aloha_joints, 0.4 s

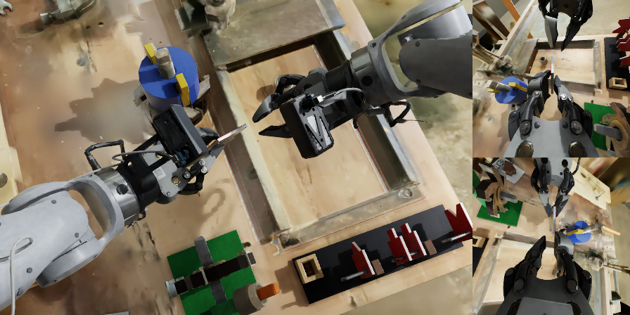R joints 51 -62 -70 -96 -30 -25 -39, 445 -65 218, 7 84 -54, 90 18 40, 16. L joints -35 -52 54 -109 9 -4 22, 441 8 198, 34 -86 -38, -94 -28 -20, 5. Camera 223 42 798, 30 -9 -95, -29 -96 0
[-0.613, -0.916, 0.941, -1.902, 0.153, -0.066, 0.382, 0.04, 0.892, -1.086, -1.227, -1.673, -0.520, -0.439, -0.678, 0.13]

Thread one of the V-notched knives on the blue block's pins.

[-0.632, -0.939, 0.975, -1.908, 0.338, 0.028, 0.420, 0.00, 0.892, -1.086, -1.227, -1.673, -0.520, -0.439, -0.678, 0.14]
